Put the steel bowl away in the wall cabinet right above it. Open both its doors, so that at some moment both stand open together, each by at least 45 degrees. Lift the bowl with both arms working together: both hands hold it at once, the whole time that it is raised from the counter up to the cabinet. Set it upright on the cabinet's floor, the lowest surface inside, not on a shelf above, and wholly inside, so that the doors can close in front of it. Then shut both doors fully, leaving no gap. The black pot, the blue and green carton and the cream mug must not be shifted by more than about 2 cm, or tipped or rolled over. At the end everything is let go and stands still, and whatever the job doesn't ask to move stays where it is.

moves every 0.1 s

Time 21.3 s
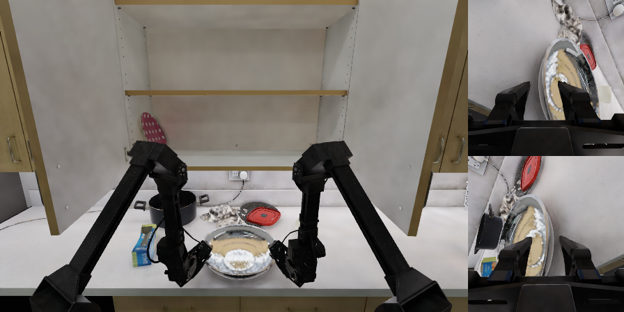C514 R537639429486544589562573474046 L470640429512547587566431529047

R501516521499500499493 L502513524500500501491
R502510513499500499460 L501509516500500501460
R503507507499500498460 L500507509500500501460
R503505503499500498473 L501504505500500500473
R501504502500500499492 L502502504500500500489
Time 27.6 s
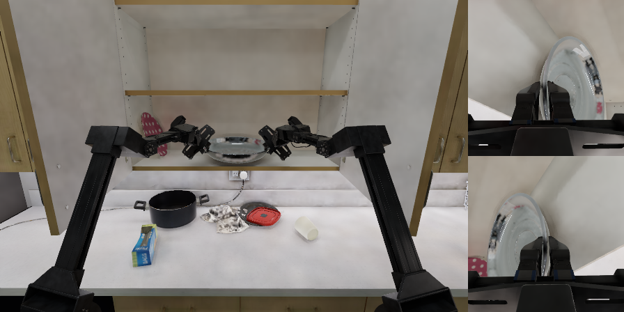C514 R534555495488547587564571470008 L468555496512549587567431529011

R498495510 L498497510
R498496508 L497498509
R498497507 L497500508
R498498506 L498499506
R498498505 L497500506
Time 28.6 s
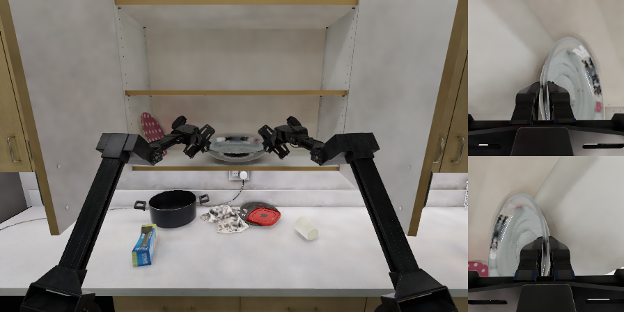C514 R534555500488546588563572471008 L468555502512547587566430528011

R498498502 L498501502
R499499501500499499526 L498501501500500501522
R499499500500499498526 L498502501499500501522
R496497499501498498515 L501499500500501502514
R488493497502497498500 L510497497
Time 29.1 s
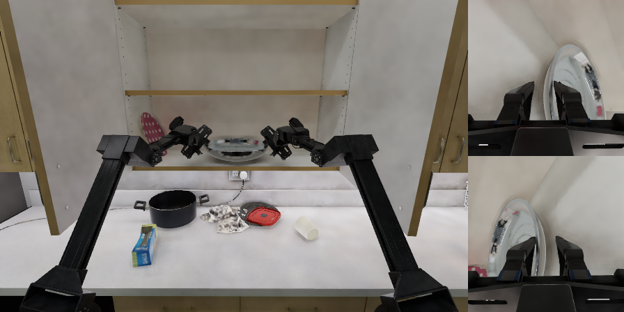C514 R537557501489547587562572469033 L465556504511548587565430530033

R487492497502497498500 L512498496500503502500
R487492497501497499500 L512498496500503502500
R489494497501497499500 L512498496
R489495497 L510498497
R493496498 L508497497
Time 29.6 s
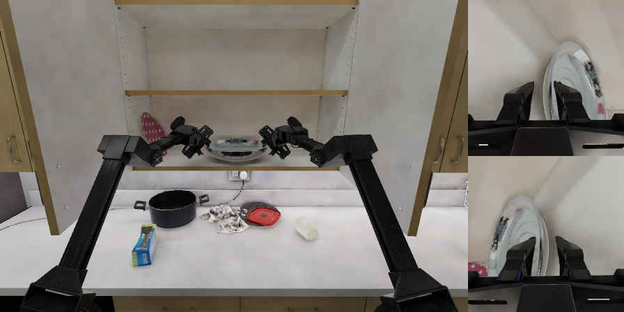C514 R535556501488547588564571471033 L466557503511548587566431529034

R497497498 L505497498
R500497499 L501497499
R501497499 L499497500
R501498499 L498498500
R501497500 L498497500
R501498500 L499498500
R501497500 L499497500
R502498500 L499498500
L499498500
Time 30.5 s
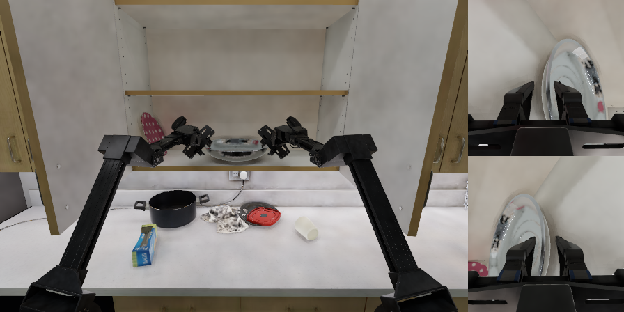C514 R534556501487547588564571471033 L467557503512548587567432529034

R501498500 L500497500
L500498499
L500498500
L500497500
hold
L500498500
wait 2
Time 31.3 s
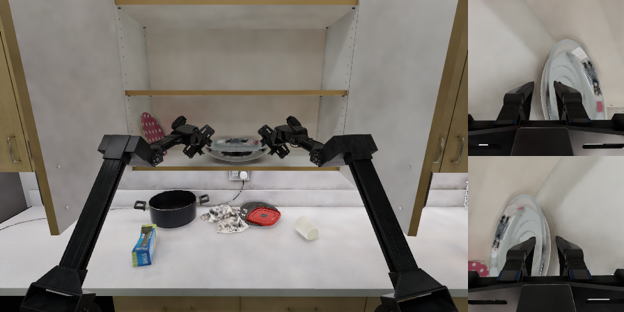C514 R534556501488547588564571471033 L467556503512548587567431529034

hold
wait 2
R501493490 L499493491
R504484481 L498485481
R504485470 L496486469
R503491464501500499500 L496494462500499500500
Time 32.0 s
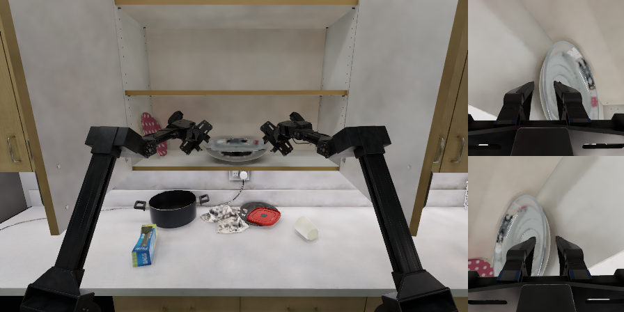C514 R537551493488546588564571471033 L465550496511547588567431528034

R501497460 L498500459500499501500
R498501459502499496500 L500506458501500504500
R498505459502499495500 L500510458501501506500
R498508459503499493500 L500513457502501507500
R497509472502498494500 L500514470500501505500
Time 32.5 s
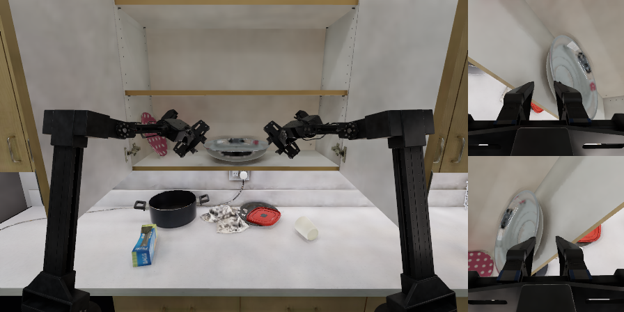C514 R538548476492543590566570473033 L464548478509543590569433526034

R497511472502497493500 L500515471500501507500
R499513467502498492500 L498517466501501508500
R499512462502498490500 L498518460502501510500
R496511472501497491500 L501517471501502508500
R498513472503496491500 L500518472502503509500
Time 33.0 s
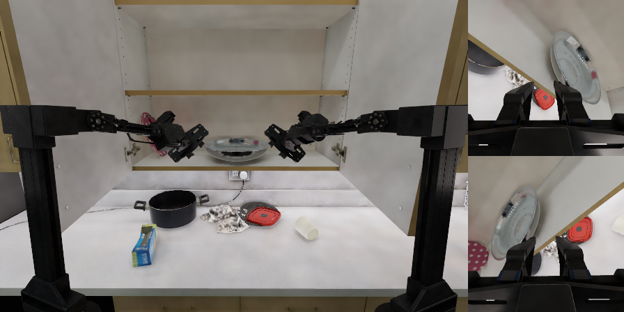C514 R539547462494538592573565478033 L463548463506538592575437521034

R500516468504496491500 L497520467503503510500
R501516462506495488500 L496520461504504512500
R498515475503495490500 L499519474502504510500
R499518477504495489500 L498520476504504511500
R500518484503496492500 L498521484502503509500
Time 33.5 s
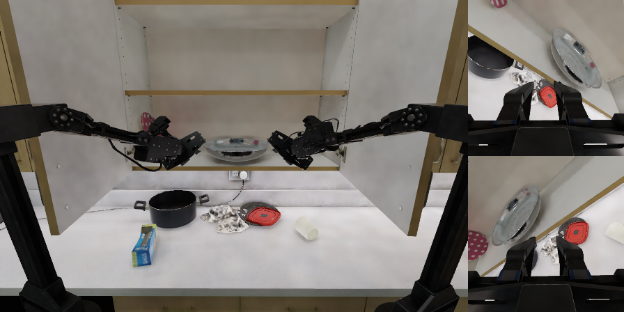C514 R540548449493528596579560488033 L462549450507530595581443512034

R501519477506495489500 L497520477505505511500
R500519479505495489500 L497520478505504510500
R501520472505492487500 L495522472504506513500
R502522467503490485500 L496524467503509515500
R503523470502491486500 L496523470502508513500
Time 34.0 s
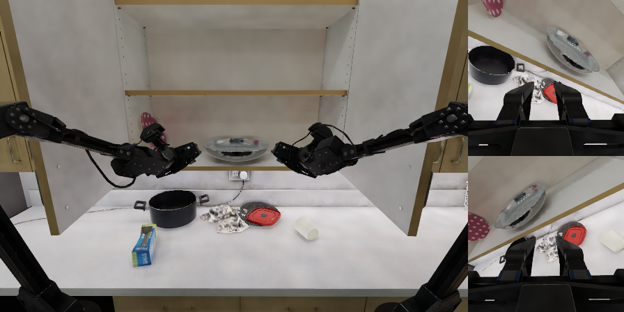C514 R540550436486519597587549503033 L460552437513521597589454498034

R505523473501489487500 L495525472501512513500
R506525473500485486500 L494526472500515514500
R507525476500485486500 L492526475499515514500
R505525482499488488500 L493526481498512512500
R504525483499487488500 L495526482499512512500
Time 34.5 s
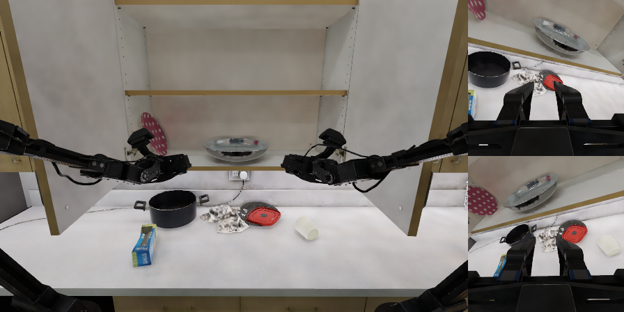C514 R542553424470517594591536522033 L458555425529519594592467478034

R502523487498489491500 L497524486498510510500
R504524484497488490500 L497525484497511510500
R502523487497490492500 L498525487496510507500
R503525482496488490500 L496527481495513509500
R503527479493486489500 L495528479493514511500
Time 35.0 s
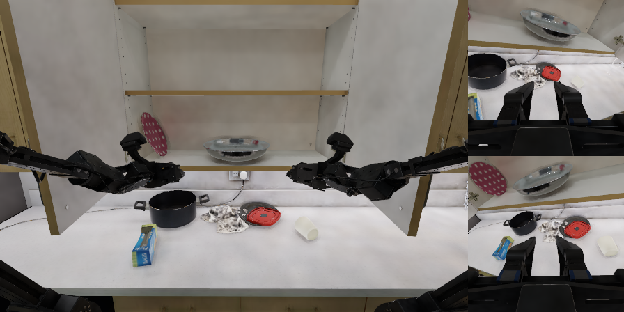C514 R543556416457522588589524538033 L457558417541522588591479463034

R503525485492489490500 L496526483492511509500
R504526484490488489500 L496528482489512511500
R504527479488487487500 L496530477487513512500
R508528475486487485500 L493530473485513514500
R510527471487489484500 L491529469485511515500
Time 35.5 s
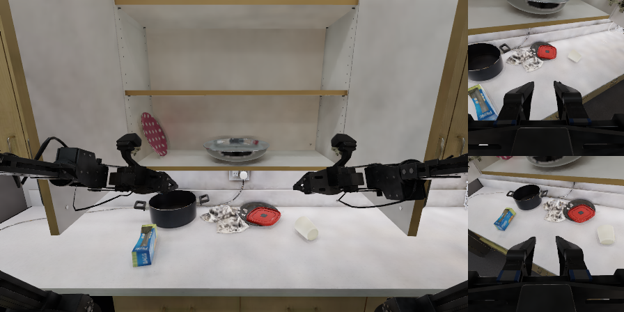C514 R545562406448540576585513551033 L454564406550540577586491449034

R511525467487490484500 L490527466486510515500
R509522472489493488500 L491524472488507512500
R509524470489494489500 L490525471488505510500
R510527467488495489500 L490526467487505510500
R511526464487495489500 L489527464486505510500
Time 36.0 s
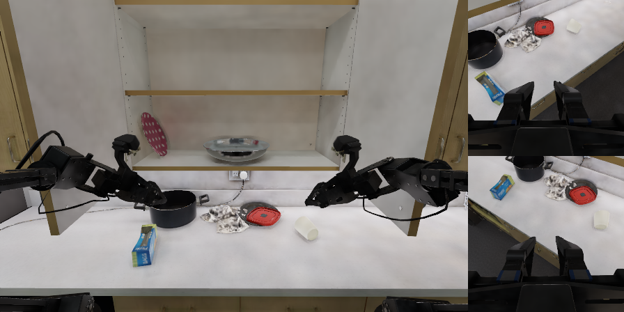C514 R549566393451556567581501558033 L450567393548555569581503441034

R512526463487496491500 L487527463486503508500
R514525463487498493500 L486527463486501506500
R516525463487499495500 L484526463486500504500
R511521474488500498500 L489523473487500501500
R512520475489501500500 L488522474488499500500
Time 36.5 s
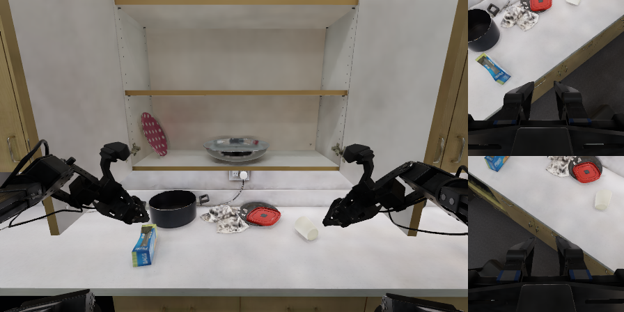C514 R555572376458569559579495561033 L443573377541568561577509437034

R514520471489501500500 L486522470488499499500
R519521466489502500500 L481523465488498499500
R513517476490502502500 L487519474489497497500
R515515477491502503500 L486516476490497495496
R518514474491500503500 L484516473491499495500
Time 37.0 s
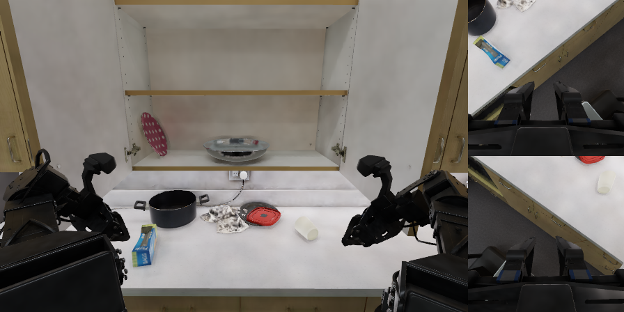C514 R562577364464576554579493562033 L435578365535575556577511437032

R525514471491503504500 L476516469491495494500
R517510480493504507500 L485511478493495492500
R518505486495505509495 L483505484495494489500
R525500488497506510495 L476501487497494489500
R535497488499509510500 L466497486499490489500
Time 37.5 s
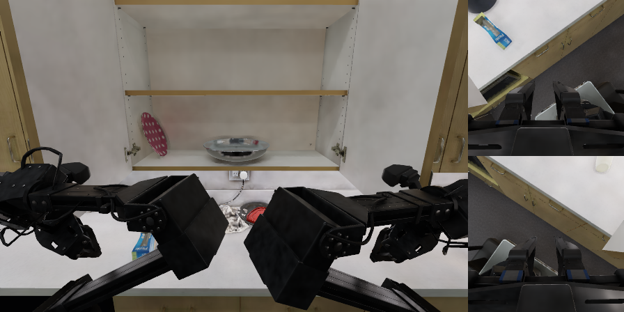C514 R574579355470580551583495556029 L423580356529579553581509442030

R525496493500507509500 L477497491500492490500
R524490496502509509500 L477491495502490489500
R528484497504512509500 L473485497504488489500
R531483497505514510500 L470484496505485490500
R540477498508514510500 L461478498509485490495
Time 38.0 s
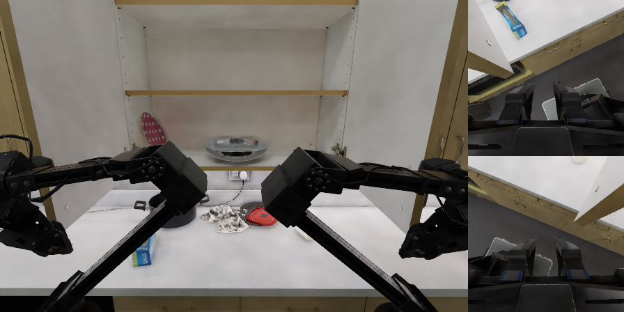C514 R586574352477578558591497540029 L411575353522577559590507457029

R548471500511513510500 L453470499511486489495
R554465507515510511500 L447465505516489488500
R555463513518506512500 L446463512519493487500
R545463523522502513500 L455464522522496487500
R536465530524501513500 L464465529524498487500
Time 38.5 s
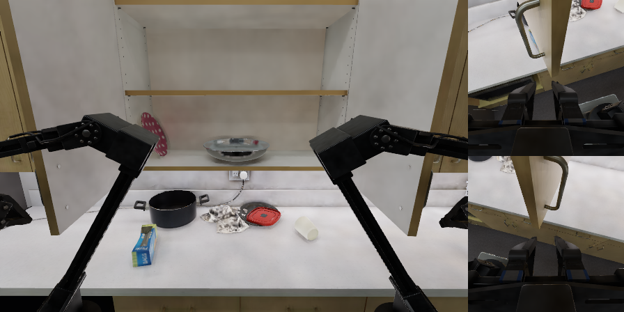C514 R606558356479561576596497529029 L391559358520560577595508470026

R518474533520497511495 L483475532520503487500
R506483531515494510495 L495484529515506489500
R501490526511493509500 L501491525511506490500
R502494521509494508500 L500494520509505491500
R502497517506495508500 L500497516507504491500
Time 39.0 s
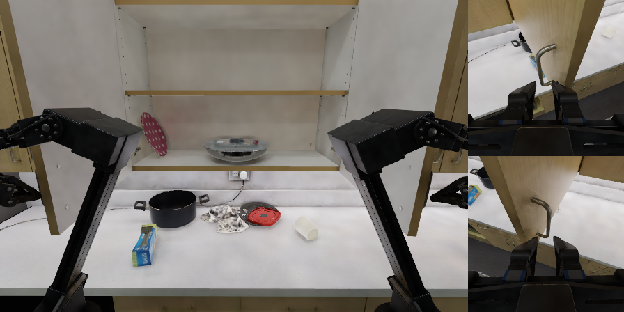C514 R607551366470547583593496536025 L391552368529546584593508464026

R501499514505496507500 L500499513505503492500
R501501512504497507500 L500501511504503492500
R501501511504497507500 L499501509504503492500
R501502511503497507500 L499502509504502491500
R501502511503497508500 L500502509504502492500
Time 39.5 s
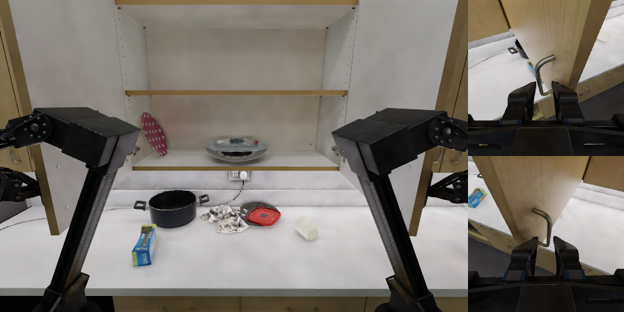C514 R605549370465543583591496541025 L393551372534542584591509459026

R501502510503498508500 L500502509503502492500
R502503508503499507500 L499503506502502491500
R504504505502499507500 L498504504502501492500
R504504504501499507500 L496504502502500492500
R504504503501500507500 L496504502502500492500
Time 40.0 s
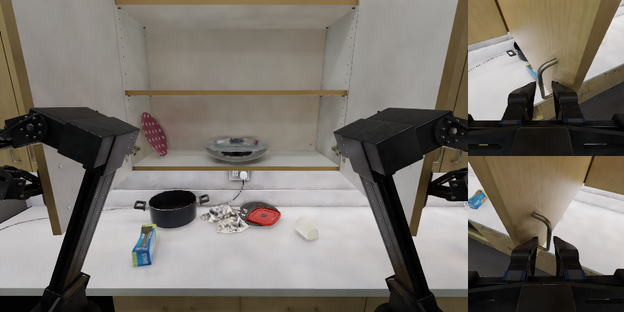C514 R605549372463542583591496542025 L393550374536541584590509458026

R504504503501500507500 L496504502501500492500
R504504503501500507500 L496504502501500492500
R503503502501500505500 L497503501501500494500
R501502501501499503500 L499501501501500496500
hold
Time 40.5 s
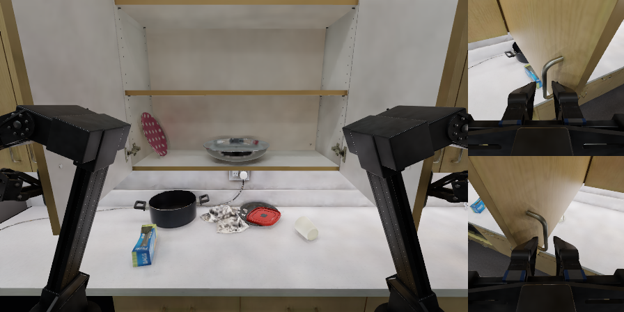C514 R606550373461539583591500542025 L392551374538537585591503458026

hold
hold
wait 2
R494500500500499500495 L507501500500501500495
R488500501500498500495 L513501501500502500495
R479500502500497500494 L522500502500504500494
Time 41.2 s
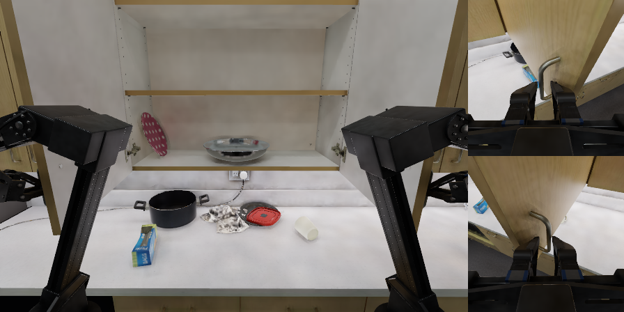C514 R604550373459539583590501544020 L395552374539537584590502457021

R472499503501495500494 L528500503500505501494
R464500505501494500495 L536500505501507500494
R459500506500493501500 L541499507501508500500
R464500505500494501500 L535500506501506500500
R465500507500495501500 L535500507501506500500
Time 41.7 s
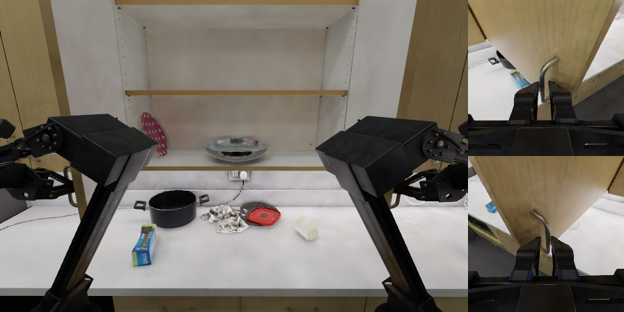C514 R588550375452538579585501552015 L409551376547536581586502449014

R464500509501496501500 L537500509501505500500
R460501511501495500500 L540500511501506500500
R473501508501496500500 L527500508501504500500
R474501509500497501500 L527500510501503500500
R471501512500498501500 L530501513501502500500
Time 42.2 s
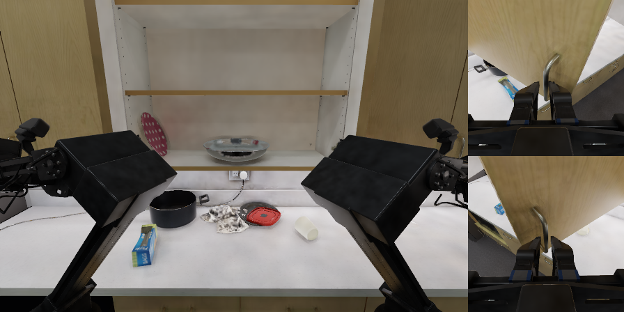C514 R574550379447537576582500557015 L424551380552535578582502443014

R463501515501497501500 L536500516501504500500
R473501510 L525500511501503500500
R475500512501498501500 L525500512
R472500516 L527500516501501499500
R465500519501498501500 L533500520
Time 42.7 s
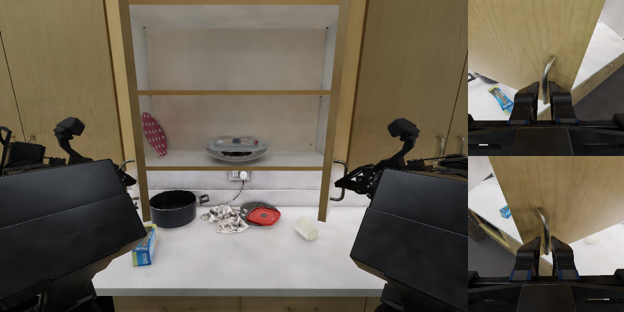C514 R560550385443535574579500561015 L438551386556534576580502440014

R475500514 L524501514
R478500515 L524500515502501500500
R474501519500500501500 L524500520
R467500523501499501500 L530500524502501499500
R477501517 L521500518
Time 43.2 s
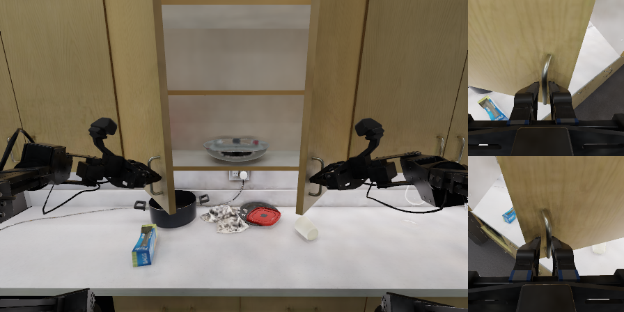C514 R548550392441534573578500563015 L451552393559532574578503437014

R478499519501500501500 L521500519
R475497523 L522498525
R469497528502499501500 L530496528502501500500
R479496521 L520494522
R480495523 L519494523503500500500
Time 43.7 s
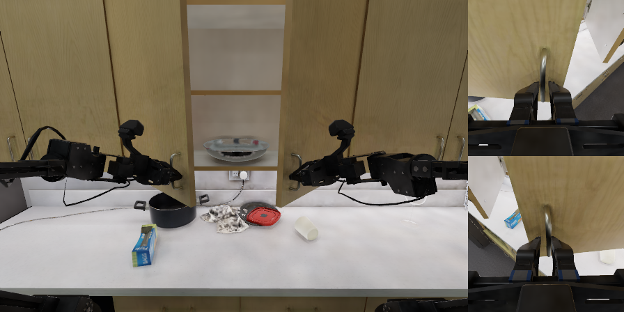C514 R537551401439532573577501564015 L462553402560532573577501436014

R478495527502500501500 L521493529504499500500
R472494531503499501500 L528493532504500500500
R481494523 L520492523503500500500
R482493525 L518492525503500500500
R480492530503501501500 L519492530503500500500
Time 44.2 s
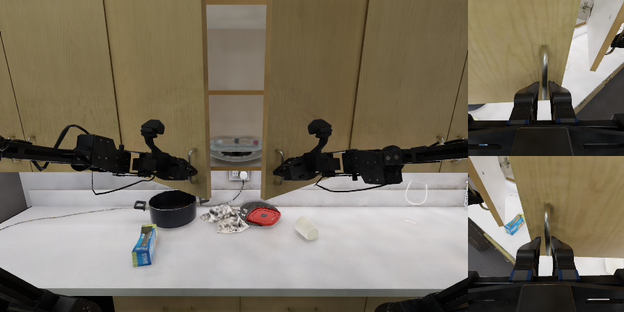C514 R527551412438530572576501565015 L471554412560530574577501436014

R475492534503500501500 L524492535503500500500
R483493525 L518491525504500500500
R484492526 L516491526503500500500
R482492531503501500500 L518490532503500499500
R479492537504501500500 L521491537504500500500
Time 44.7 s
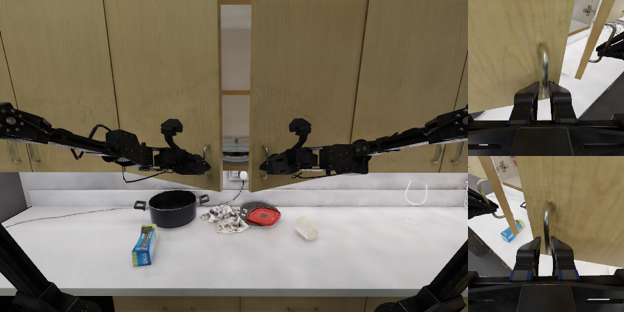C514 R519552424438529573576501565015 L480554425561529574577501436014

R485492526503501500500 L515491526504500500500
R488491528503501501500 L515490527503499500500
R487490533503502501500 L515489533503498499500
R484490539503502501500 L518489539504499500500
R488490527503501500500 L513488527504499500500
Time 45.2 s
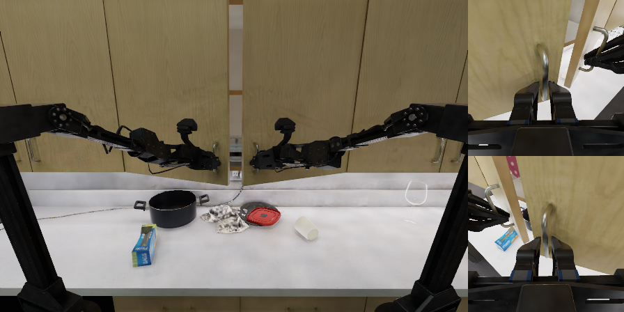C514 R512552438439528574577502563015 L487555438559528575578501438014

R489489528503501500500 L511488528504499500500
R489489534504502500500 L512487534504499500500
R487488540504503500500 L513488540504498500500
R491487528504502500500 L509487528504499500500
R493486528503502500500 L509487528504499500500
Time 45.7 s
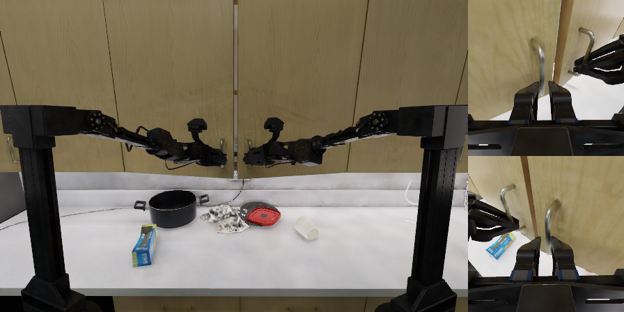C514 R508553451441528576579501561015 L491556451557528577580501440014

R493485534503503501500 L508485534505498500500
R495486534504503501500 L507485533505498501500
R496485531504503500500 L506485530504498501500
R497484530504503500500 L505483529504498500500
R499484525504502500500 L503482525505498501500
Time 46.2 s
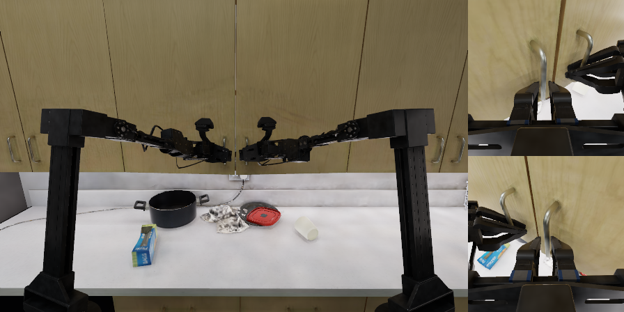C514 R505553464444527578581502558015 L494556465555527579582500443014

R501482520505502500500 L501483520505498501500
R503483514504502500500 L500483513504499501500
R503483510504502500500 L500482509504499500500
R503483508504501500500 L500481507505500501500
R504483507503501500500 L499481507505500500500
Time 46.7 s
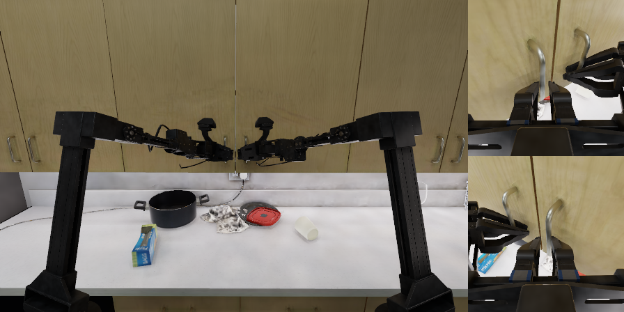C514 R504554469445527579582501557015 L495557469553527580583501444014

R504482507503501501500 L500481506504500500500
R504481507504501500500 L499481506504499500500
R504482506504501500500 L499482506505499501500
R505481506504501501500 L499481507505500500500
R505482505504501501500 L498481506505499500500
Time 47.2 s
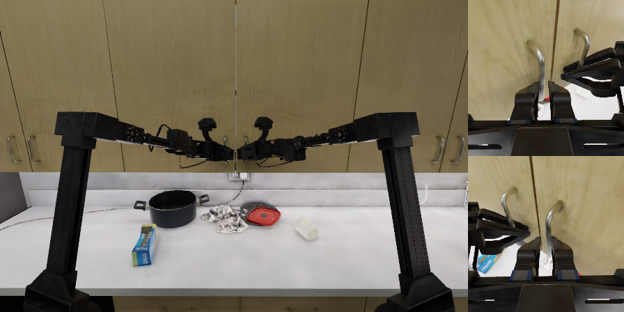C514 R504554470444528578582502558014 L495557470554527580583501444013

R504481504504502501500 L498481505504499500500
R504481502504501500500 L499480503505499500500
R505481501504501500500 L498480502505499500500
R511481492504501500511 L492480492505499500512
R518481483504502500511 L486482484504499500512
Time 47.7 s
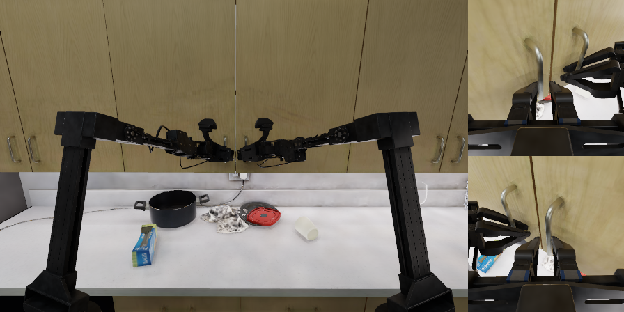C514 R504555469444528578582502558018 L495557469554527580583501444018

R524477473504502501524 L478479473504499500524
R528473469505502502518 L474474468504499499518
R529473470505502502510 L474475469504499499510
R522477481504502502500 L482478479505500500500
R518479484503501501520 L484480482504500500520
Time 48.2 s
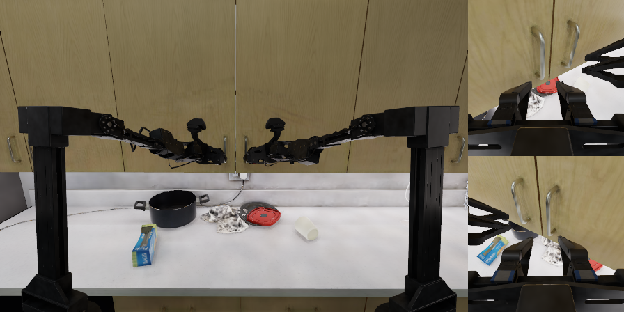C514 R512553457445527579582501557047 L487556457554527580583501444046

R516480484503501500520 L485481483504500500520
R517480484504501500511 L485480483504499500511
R515480486504501501500 L487481486504499500500
R514482489504501501500 L489482488504500501500
R513483491504501500500 L489483490504500501500
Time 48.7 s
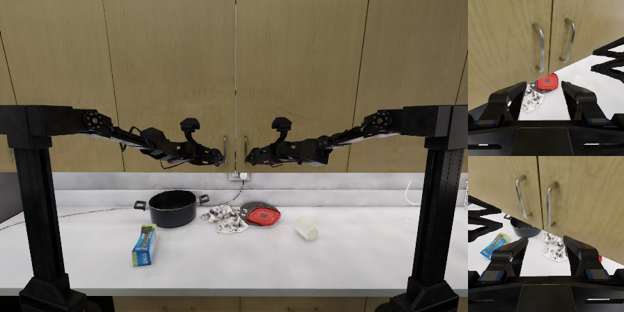C514 R515552451445527579582502557062 L484555452554527580583501444061

R512483492504501500500 L490483491504500501500
R512484492503501500500 L490483491504500500500
R511483492503501500500 L491483491504500500500
R512484493503501500500 L491484492504499501500
R509485495504501500500 L492485494504499501500
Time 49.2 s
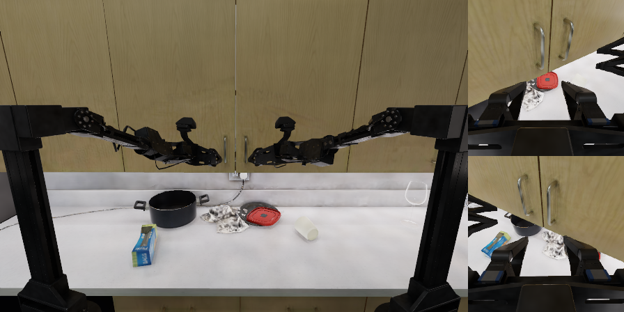C514 R517552448445527579582501557062 L482554449554527580583501444061

R508485498504501500500 L494486496504500501500
R507486499503501500500 L495485498504500501500
R506485499503500500500 L495485499504500501500
R506484499503501500500 L495485499504499501500
R507484500504501500500 L495485499504499500500
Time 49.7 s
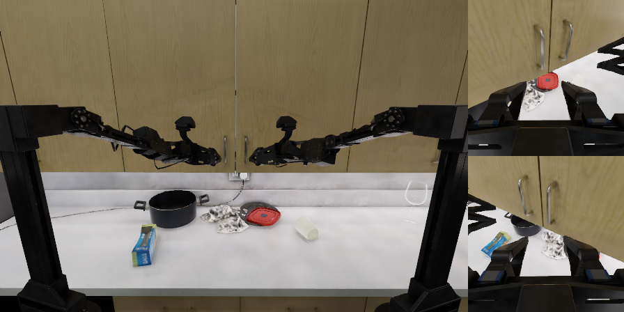C514 R518550448445526579582501557062 L481553448554526580583502444061

R505488500 L496488499503500500500
R504493501 L498494500
R501497500 L499497500
R500497500
hold
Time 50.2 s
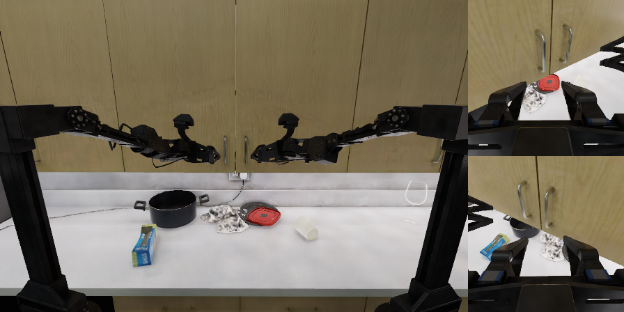C514 R519548448445525580583500557062 L480551448554525581583503444061

hold
hold
hold
hold
hold
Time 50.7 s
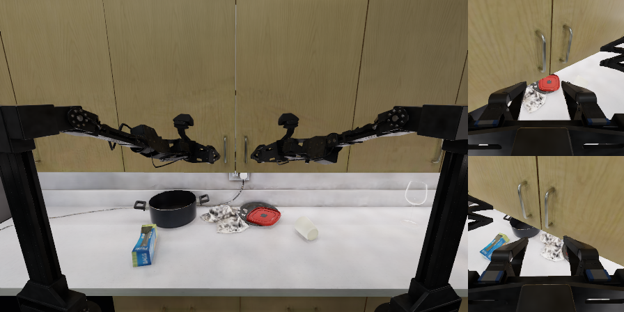C514 R519548448445525580582499557062 L480551448554524581583503444061

hold
hold
hold
hold
hold
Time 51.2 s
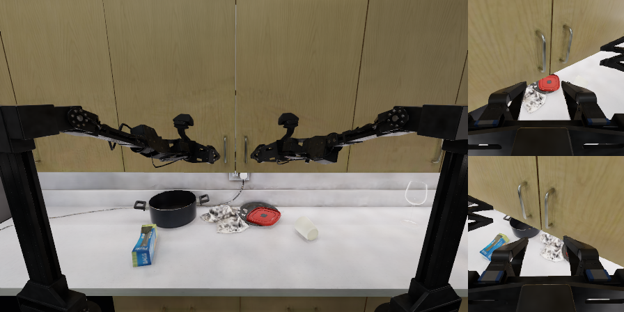C514 R519548448445524580582499557062 L480551448554524581583503444061

hold
hold
hold
hold
hold
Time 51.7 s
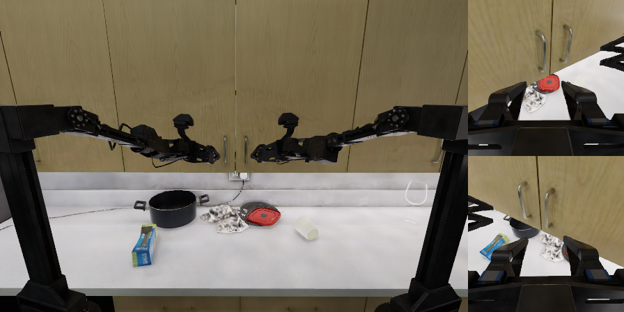C514 R519548448445524580582499557062 L480551448554524581583503444061

done
